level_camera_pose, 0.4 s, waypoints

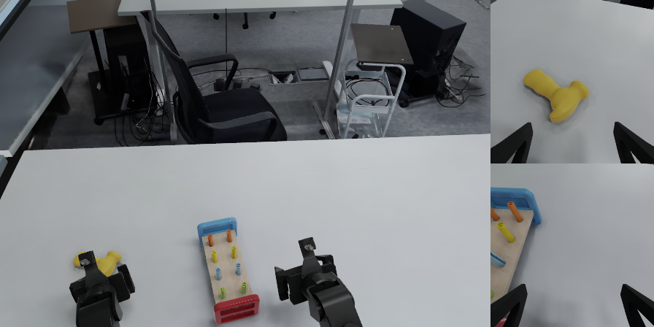R 123 785 417, -28 57 77, 94 1 33, 88. L -323 817 412, -28 53 80, 93 -6 36, 75. Camera 910, 1 73 69, 100 -1 0
R531696354472557577594501533088 L419704353472553580593494536075

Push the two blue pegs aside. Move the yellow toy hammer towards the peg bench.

R518692355465572561587500549087 L414707359460566564580490559076
